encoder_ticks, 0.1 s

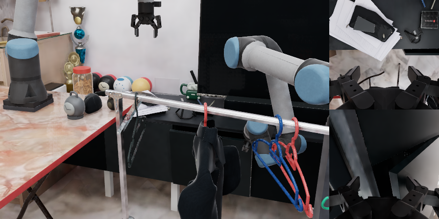R joints -140 -3 119 -259 -116 126, 362 -261 546, 84 14 -53, -54 23 -81, 84. L joints -230 -77 96 -108 -90 -45, 466 252 964, 0 1 -100, -9 -100 -1, 85. Camera -1286 -336 1213, 91 26 -32, 27 -96 0
455,2010,3399,-904,731,3477,84,-569,1171,3136,816,1025,1536,85

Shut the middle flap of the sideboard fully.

445,2000,3396,-893,736,3478,85,-569,1171,3136,816,1025,1536,85
